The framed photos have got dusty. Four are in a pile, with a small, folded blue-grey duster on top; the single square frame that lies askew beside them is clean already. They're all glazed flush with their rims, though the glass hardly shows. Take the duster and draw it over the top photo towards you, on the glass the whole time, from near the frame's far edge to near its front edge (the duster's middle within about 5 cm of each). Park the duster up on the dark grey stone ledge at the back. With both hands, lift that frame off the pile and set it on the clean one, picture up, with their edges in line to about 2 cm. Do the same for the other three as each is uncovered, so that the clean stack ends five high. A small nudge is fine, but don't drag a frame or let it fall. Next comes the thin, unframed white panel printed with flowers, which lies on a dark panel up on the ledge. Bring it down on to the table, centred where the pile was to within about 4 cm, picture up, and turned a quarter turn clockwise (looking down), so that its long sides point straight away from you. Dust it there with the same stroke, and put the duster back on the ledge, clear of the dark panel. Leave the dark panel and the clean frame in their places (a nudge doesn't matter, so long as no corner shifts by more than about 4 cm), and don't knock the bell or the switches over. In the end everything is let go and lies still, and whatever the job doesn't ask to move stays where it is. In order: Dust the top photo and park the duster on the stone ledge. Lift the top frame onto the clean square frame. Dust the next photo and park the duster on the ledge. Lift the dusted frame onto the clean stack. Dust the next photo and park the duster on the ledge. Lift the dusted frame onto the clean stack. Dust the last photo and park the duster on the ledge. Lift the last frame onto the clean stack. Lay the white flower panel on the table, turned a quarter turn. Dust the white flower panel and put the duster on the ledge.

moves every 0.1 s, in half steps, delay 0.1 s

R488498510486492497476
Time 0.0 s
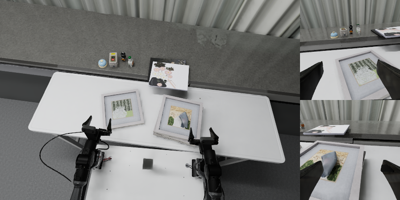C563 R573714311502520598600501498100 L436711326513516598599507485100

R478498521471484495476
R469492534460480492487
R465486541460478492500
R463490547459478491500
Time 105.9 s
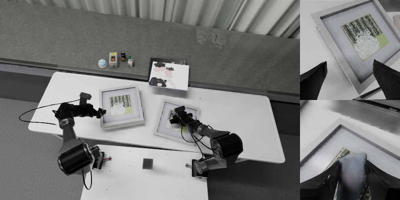C563 R546743346477569568595500532039 L429716340538582542590478463085

R484556370475476490490
R485556368475474490490
R487556366474472488490
R489556367473472487490
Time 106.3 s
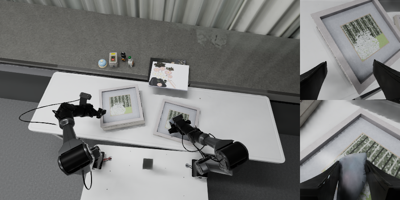C563 R540743330467569564589500545039 L429716340538582542590478463085

R493556377474472485490
R500558387473474484490
R508536412473484484490
R516516431473490484490
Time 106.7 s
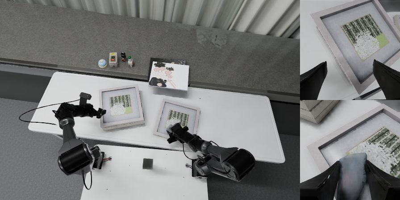C563 R535743318458569559581500559039 L429716340538582542590478463085

R523490457476498484490
R519466486483502487490
R517450527492510491490
R520446558497516492490
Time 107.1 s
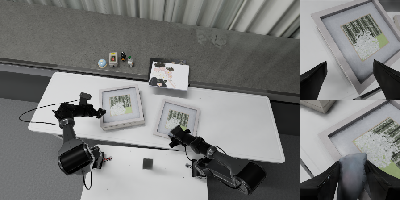C563 R537740312461576551580501560039 L429716340538582542590478463085

R527454573497520492490
R530460573497520492490
R534466573495518492490
R533470571494520494490
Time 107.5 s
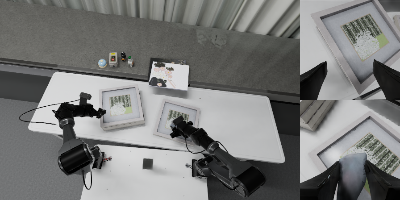C563 R540730323468576557585498552039 L429716340538582542590478463085

R534468573495520496490
R534468573495520496490
R536468572495518496490
R539470573495518496490
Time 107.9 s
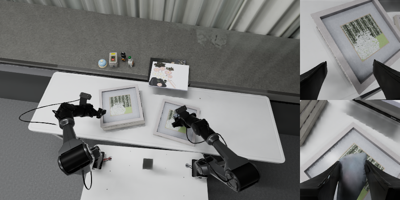C563 R545723335475576560591497542039 L429716340538582542590478463085

R541470573496518498490
R541470573496518498490
R541470573497518499490
R541470573497516499490
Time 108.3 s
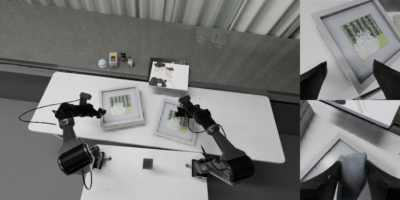C563 R551717347481576562594495534039 L429716340538582542590478463085

R544472574497516499490
R544472574497516499490
R547472574498516501490
R547472574499516503490
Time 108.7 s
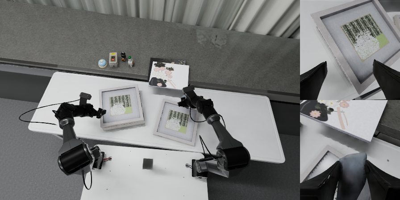C563 R557712359487576564596495526039 L429716340538582542590478463085

R549474573499516503490
R549474573499516503490
R550474572501516502490
R551476574501516502490
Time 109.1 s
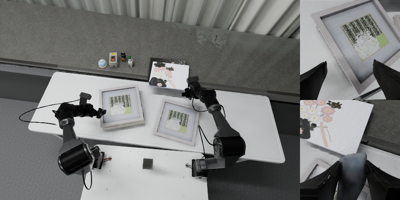C563 R564709372491576565598495518039 L429716340538582542590478463085

R553476573502518503490
R555476572502518503490
R558476572502518503490
R559476571504516502490
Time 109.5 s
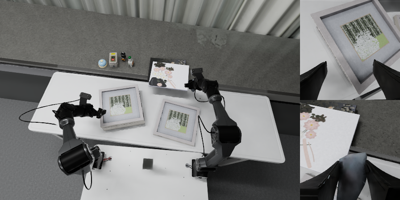C563 R570708383495575565599497511039 L429716340538582542590478463085

R561478570504516502490
R560480569506516501490
R562478568506518501490
R562478568507518503490
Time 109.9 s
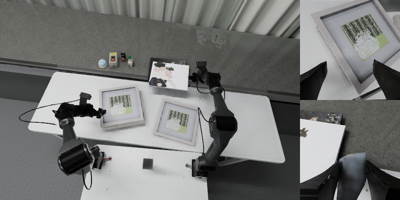C563 R578710396499575566600498504039 L429716340538582542590478463085

R562478565508518502490
R564478564508518502490
R565478561508518502490
R558482551507516500490
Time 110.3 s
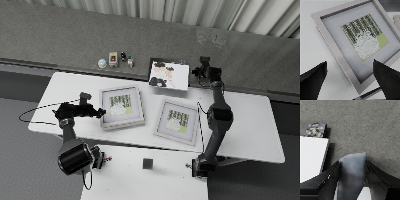C563 R587715410504575566600500494039 L429716340538582542590478463085

R549486540509514499490
R535490525509510499490
R524490516511506498490
R518472510512504497532
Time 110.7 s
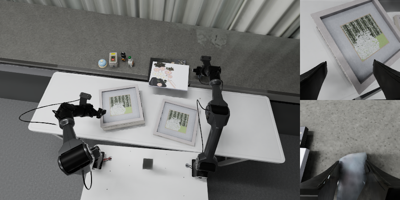C563 R592723417506576564599501489039 L429716340538582542590478463085

R518458505512504497532
R516452499511504498527
R515448498511504498507
R516440495511504498500
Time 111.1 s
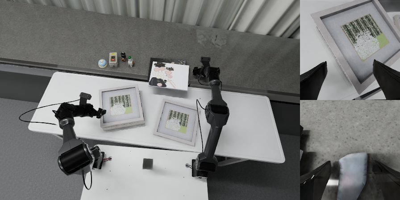C563 R592725418507576565599501489070 L429716340538582542590478463085

R515432493511504498500
R509410477509502499500
R505390459506500498500
R504396462506500498500
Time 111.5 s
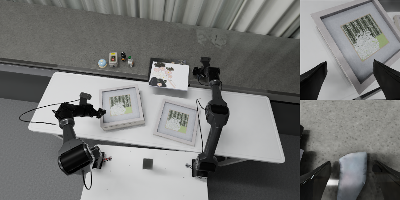C563 R592724417507576565599501489070 L429716340538582542590478463085

R506412472508502497500
R508436483507502500500
R509448487506502501500
R510448489507502500500
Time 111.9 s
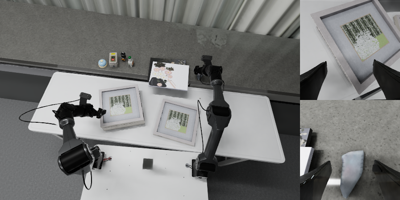C563 R592718415506576565599500490070 L429716340538582542590478463085

R510448489507502500500
R509452492506502498500
R506468494
R502484499
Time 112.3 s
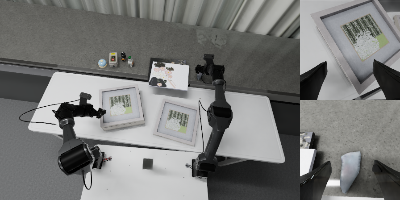C563 R593713413507574566599501489070 L429716340538582542590478463085

R501492502
R501496502
hold
hold
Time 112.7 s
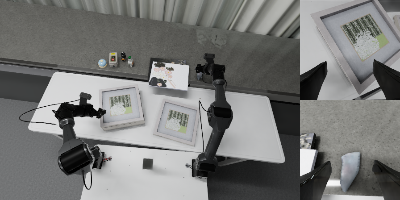C563 R593712413507574567599501489070 L429716340538582542590478463085

R490502473497496502500 L527506502497508499512
R481504443492490503500 L552514503496514500512
R474506424489486505500 L569520504496516500507
R473512420489486505500 L576516504495518503500
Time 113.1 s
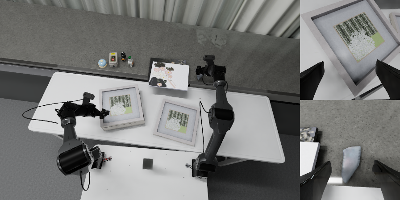C563 R591711407505576564600501492070 L435717340541583538588476458097

R473522420487486506500 L578510508494518506500
R475532419484488505500 L581504505494520506500
R477540418484488505516 L580496506498522508500
R477544418484488505516 L579486509501522509500
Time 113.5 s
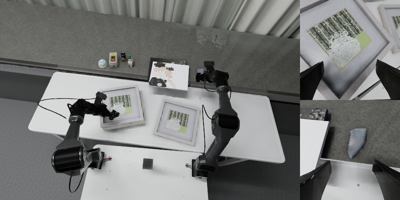C563 R588711394499580560600502500073 L449719339545585529582474449097

R478548417485488507508 L577482510502520511500
R479554418484488508500 L577478510505518511500
R481558417483488506500 L579476509505518511500
R481560417481488507500 L579474509506518510500
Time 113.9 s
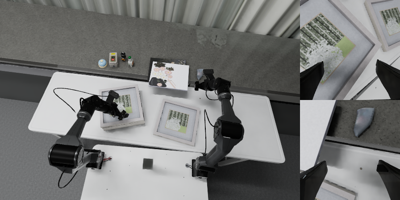C563 R585714381494583556600503506085 L462718338545587521576475440097

R480562416481488507500 L579474509508516509500
R479564414479488508500 L581476508510516508500
R479566414479488508500 L581476508511516507500
R478568412479488508500 L582478507513516506500
